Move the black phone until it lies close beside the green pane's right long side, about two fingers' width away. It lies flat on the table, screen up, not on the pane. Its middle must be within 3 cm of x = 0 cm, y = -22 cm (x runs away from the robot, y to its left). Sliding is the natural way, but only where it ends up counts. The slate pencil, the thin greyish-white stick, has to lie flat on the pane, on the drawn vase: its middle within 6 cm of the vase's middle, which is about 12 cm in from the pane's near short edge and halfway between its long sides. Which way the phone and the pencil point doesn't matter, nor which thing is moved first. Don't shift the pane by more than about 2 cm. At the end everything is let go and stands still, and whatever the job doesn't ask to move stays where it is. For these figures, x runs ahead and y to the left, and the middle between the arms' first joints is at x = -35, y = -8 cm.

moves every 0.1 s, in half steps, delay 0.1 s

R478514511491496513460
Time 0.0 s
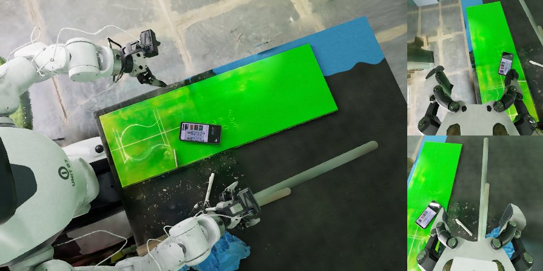C582 R540732235570560539548500412121e449743172 L473724340579558518522499403120e364735346

R457528524485492528460
R451530532482488531460
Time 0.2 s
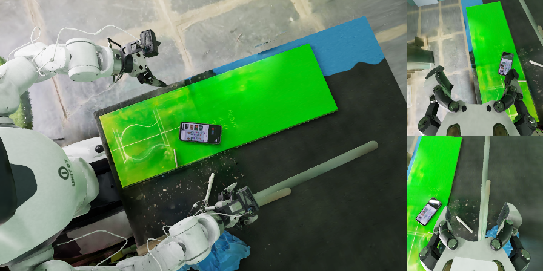C582 R535735238562568538551502414090e453740170 L473724340579558518522499403120e364735346

R455530524479484527460e573394417
R459530515475480522460
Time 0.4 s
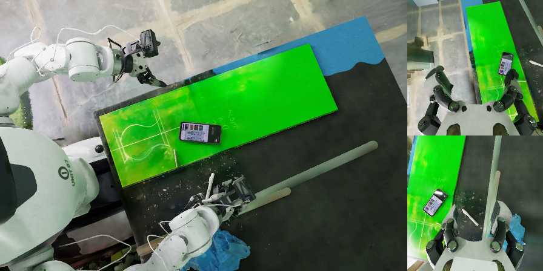C582 R530739242552577537556503417064e459731164 L473724340579558518522499403120e364735346

R458528519479478519460
R453530525481474519476
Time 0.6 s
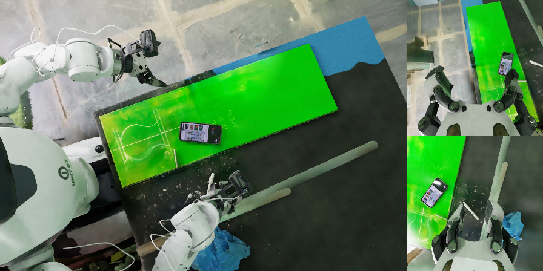C582 R525742244543583536562502422035e463724161 L473724340579558518522499403120e364735346

R455532522482470516489e530446495
R455530522483468514500
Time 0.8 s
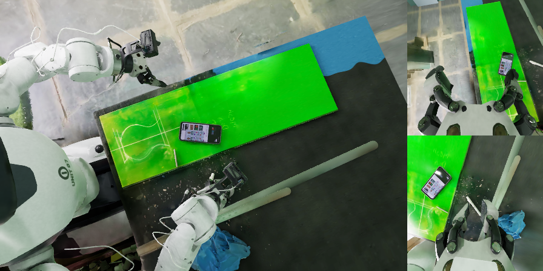C582 R519746247533588535571502429025e466719160 L473724340579558518522499403120e364735346

R457530524485468511500
R452532527486466509500
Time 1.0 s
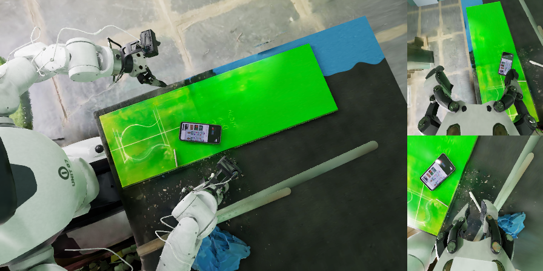C582 R515749249525591533578501438024e468716161 L473724340579558518522499403120e364735346

R450532528488464508500
R448534529489464505500e514480512
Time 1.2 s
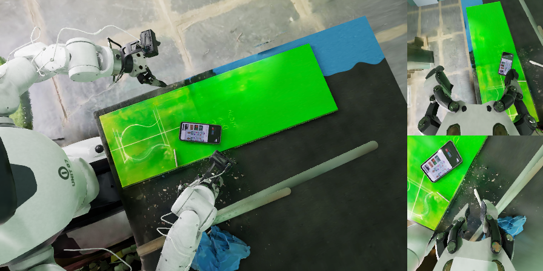C582 R510752252518593532586501448024e469715163 L473724340579558518522499403120e364735346

R451534530489464504500e515478514
R450532528490462503500
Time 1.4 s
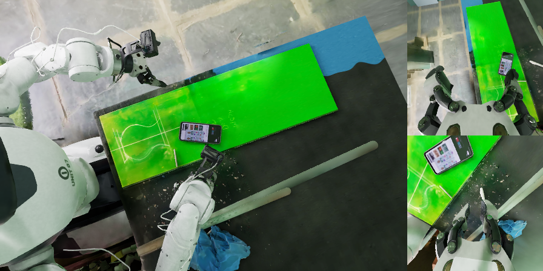C582 R504756255513594530592500460024e470713164 L473724340579558518522499403120e364735346

R451530530492462502500
R451532530494462502500
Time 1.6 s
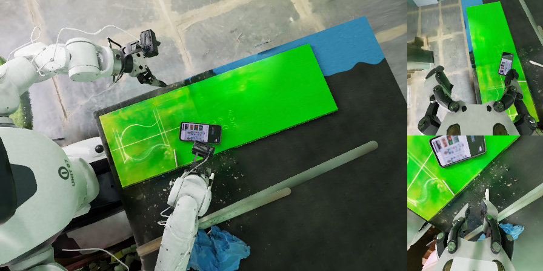C582 R499758258508595529596500473024e471713166 L473724340579558518522499403120e364735346

R449534530494462502500e514480519
R446536529494462502500e516472518
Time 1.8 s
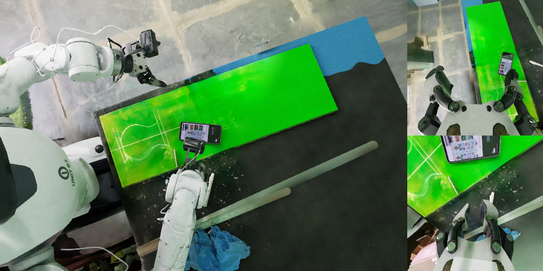C582 R493762261503596529599501487024e472712168 L473724340579558518522499403120e364735346

R454532527495462497500
R453534529497462499500
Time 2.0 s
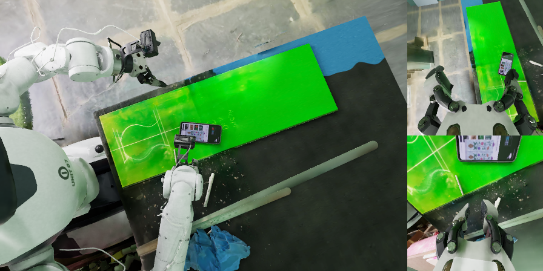C582 R489765264500596527600500501024e473711171 L473724340579558518522499403120e364735346

R452534527498462501500
R467524516498478501500e512474517
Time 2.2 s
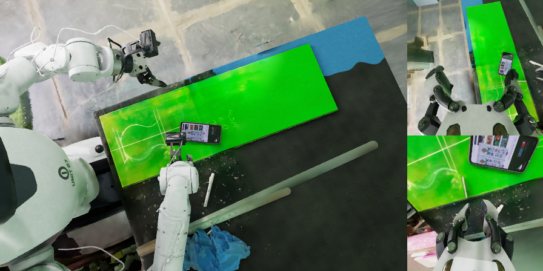C582 R484768267496596526599500515024e474710173 L473724340579558518522499403120e364735346

R477526513498492501500e512470511
R485524511
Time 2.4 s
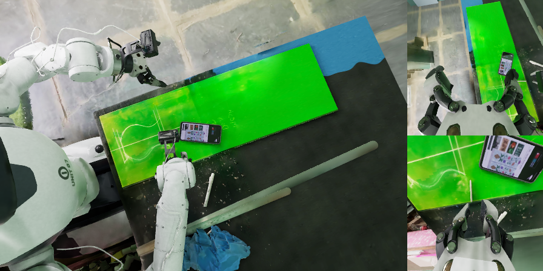C582 R481771268495596526598501518024e474709174 L473724340579558518522499403120e364735346

R478528511
R482520510
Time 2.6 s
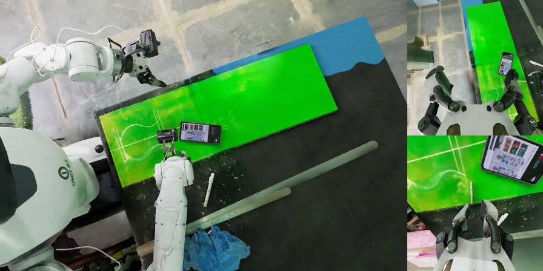C582 R480773270495597526598500518024e475709175 L473724340579558518522499403120e364735346

R487520504e506486506
R491518505e506482506
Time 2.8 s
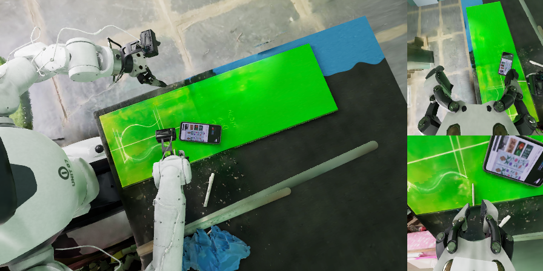C582 R478775270494596526598501518024e475708176 L473724340579558518522499403120e364735346

R498516501
R497514503
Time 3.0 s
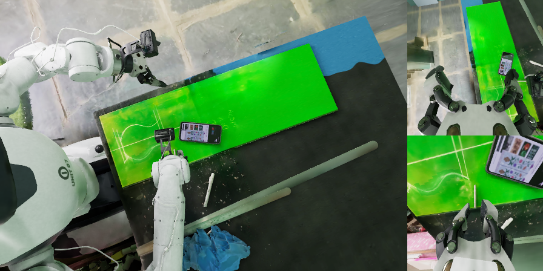C582 R477777270495597525598501518024e475707177 L473724340579558518522499403120e364735346

R499512503
R498514501
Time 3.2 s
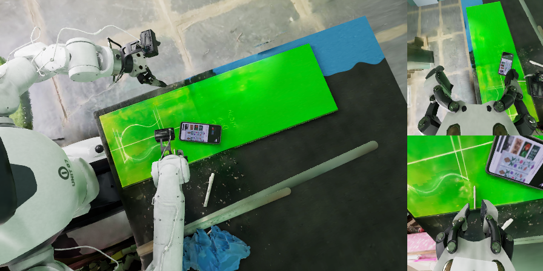C582 R477778271495597525598500518024e475707177 L473724340579558518522499403120e364735346

R498516501e503490503
R497516499e503488503
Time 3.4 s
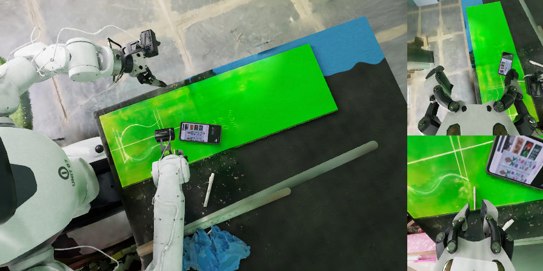C582 R477779271495596526598501518024e476707177 L473724340579558518522499403120e364735346

R502508499
hold
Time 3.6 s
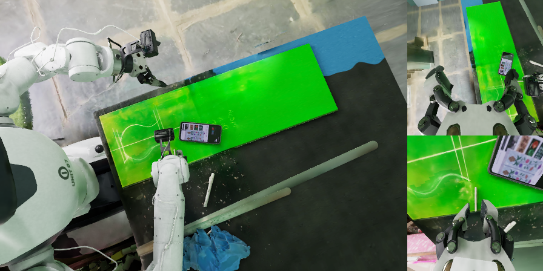C582 R477780270495597525598501518024e476706177 L473724340579558518522499403120e364735346

hold
hold
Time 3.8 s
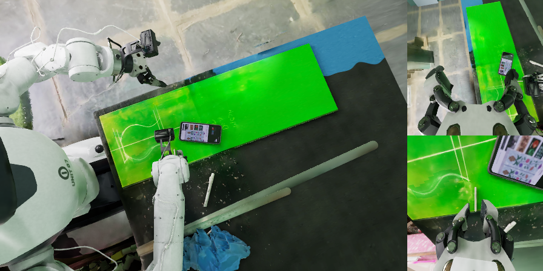C582 R477780271495597525598500518024e476706177 L473724340579558518522499403120e364735346

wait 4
R500506500
R500512500
R499512498
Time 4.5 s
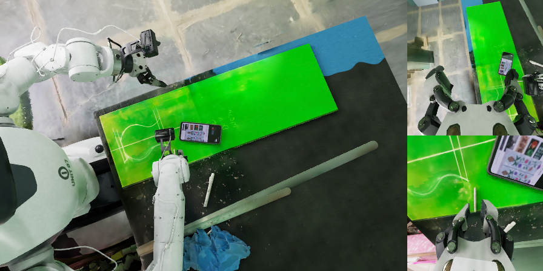C582 R478781271495597526598500518024e476706178 L473724340579558518522499403120e364735346

R495514497
R496516499
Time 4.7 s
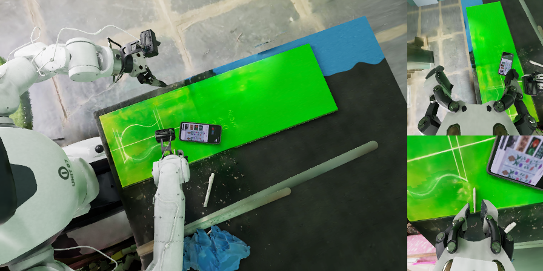C582 R477782271495597526598500518024e476707178 L473724340579558518522499403120e364735346

R497514499
R497514499
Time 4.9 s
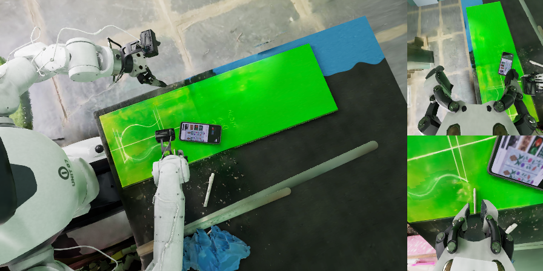C582 R477783271495597526598500518024e476707178 L473724340579558518522499403120e364735346

R497516499500502500500
R496514499
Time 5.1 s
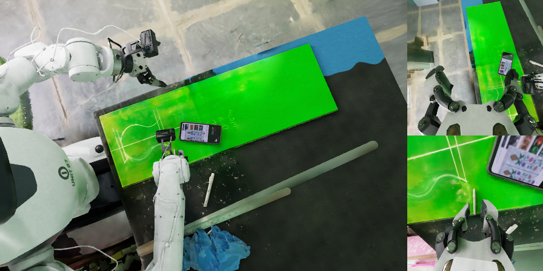C582 R478784271496597526598500517024e475708178 L473724340579558518522499403120e364735346

R496512499
R497512499
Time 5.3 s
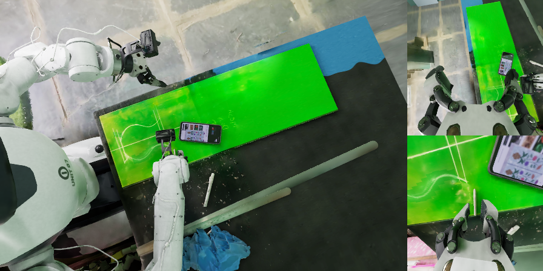C582 R477785271496597526599500517024e475708178 L473724340579558518522499403120e364735346

R497514497
R497514499
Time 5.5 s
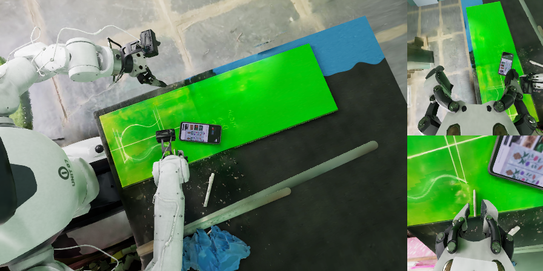C582 R477786271496597526599500517024e475709178 L473724340579558518522499403120e364735346

R497512499
R496512499
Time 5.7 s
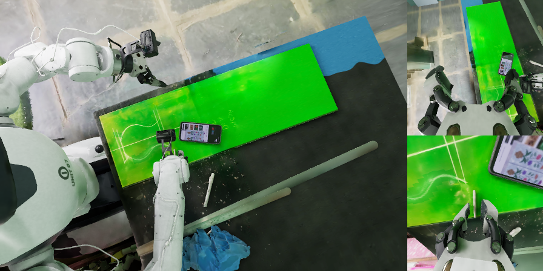C582 R477787271496597526599500517024e475709178 L473724340579558518522499403120e364735346

R496512499
R500500500
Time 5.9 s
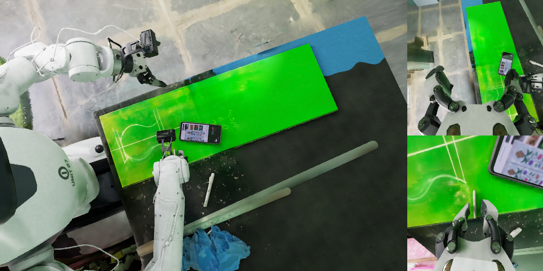C582 R478787271496597526599500517024e475709178 L473724340579558518522499403120e364735346

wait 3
R500502500500500500488
R500504500500500500488
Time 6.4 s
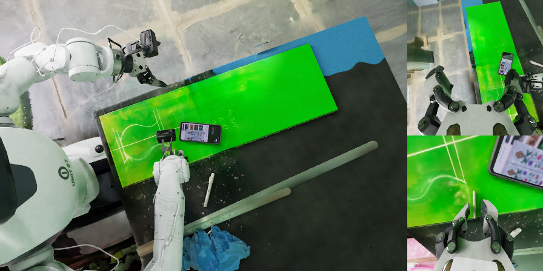C582 R478787271496597526599500517020e475709178 L473724340579558518522499403120e364735346

R499504498500500500480
R497502499500500500486
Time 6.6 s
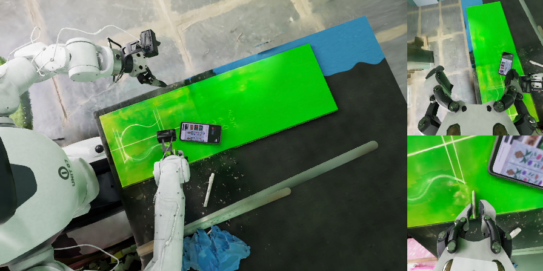C582 R478788271496597526599500517005e475709178 L473724340579558518522499403120e364735346

R497502499500500500495
hold
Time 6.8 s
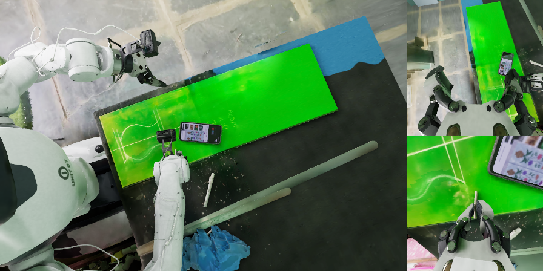C582 R478788271496597526599500517005e475709178 L473724340579558518522499403120e364735346

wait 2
R498488501
R498474501
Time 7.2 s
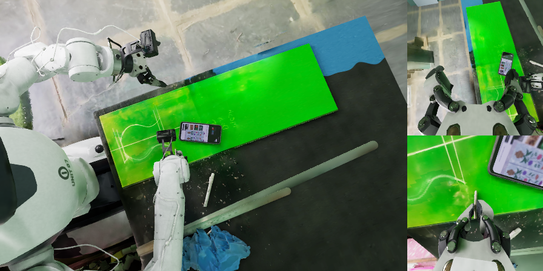C582 R477788271496597526599500517005e475709178 L473724340579558518522499403120e364735346

R493458504
R488446510
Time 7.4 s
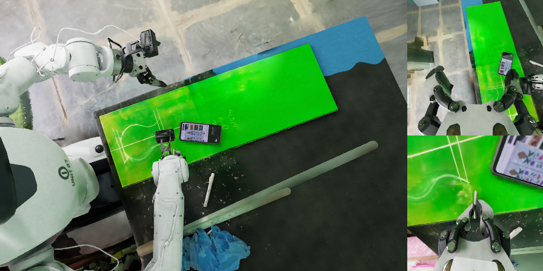C582 R476784271495597525599500517005e475708178 L473724340579558518522499403120e364735346

R492464509
R502484506
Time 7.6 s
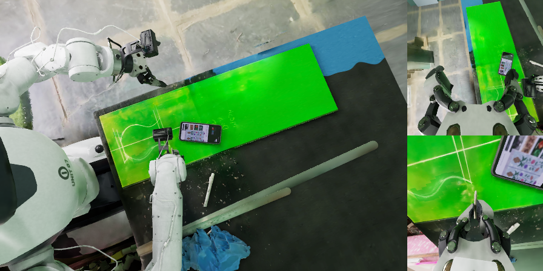C582 R475780272495597526599500517005e476707178 L473724340579558518522499403120e364735346

R504494501
R504496501
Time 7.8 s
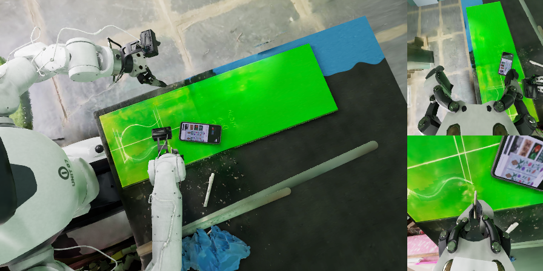C582 R475780272496597526599500517005e476707178 L473724340579558518522499403120e364735346

R504496501
R503496501
R503496501
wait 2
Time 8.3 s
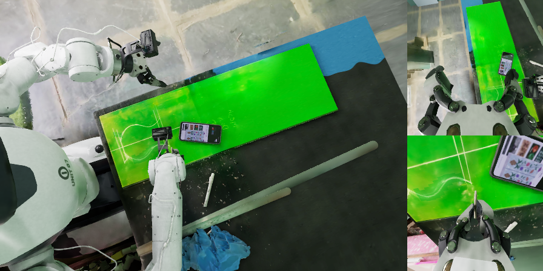C582 R475780272496597526599500517005e476706178 L473724340579558518522499403120e364735346

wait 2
R474500512500486500496
R448498522500470500496
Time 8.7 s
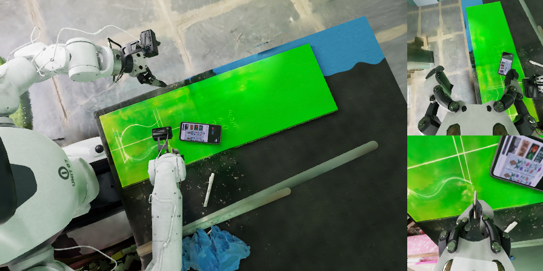C582 R474780273495597526598500519005e476706179 L473724340579558518522499403120e364735346

R434498529500462500496
R433498527500462500496
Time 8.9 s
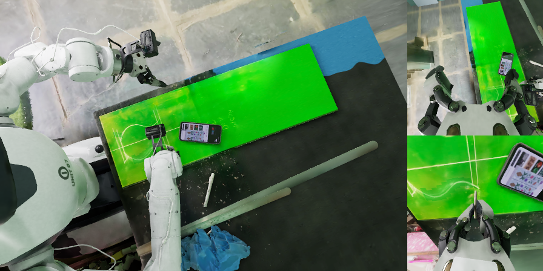C582 R467779276492596525595500532005e476706182 L473724340579558518522499403120e364735346

R434500529500464500496
R434502529498464501496
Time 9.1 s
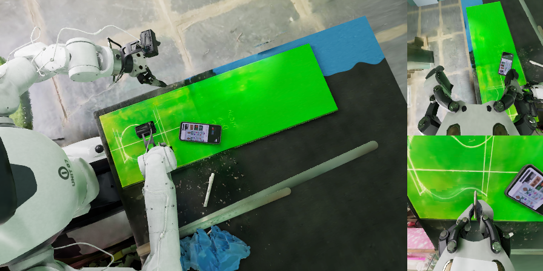C582 R461779279488596524590500544005e476707186 L473724340579558518522499403120e364735346

R435504526498464501496
R437506526500464500496e498490549
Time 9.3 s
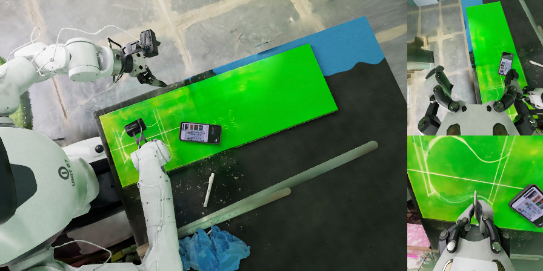C582 R454779281485596522583500555005e476706191 L473724340579558518522499403120e364735346

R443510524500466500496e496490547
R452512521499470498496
